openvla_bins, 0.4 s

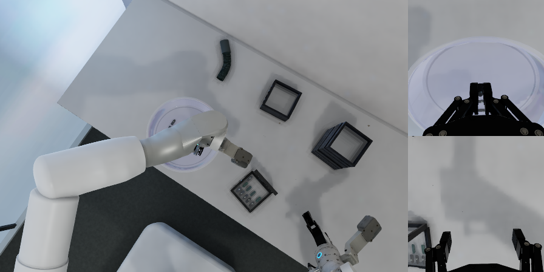R 307 246 1038, 8 -24 97, 63 77 14, 72. L -4 15 1099, -4 10 99, -46 88 -11, 6. Camera 1158, 0 -13 -99

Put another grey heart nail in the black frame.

128 128 128 128 128 128 255 138 149 118 128 135 186 15
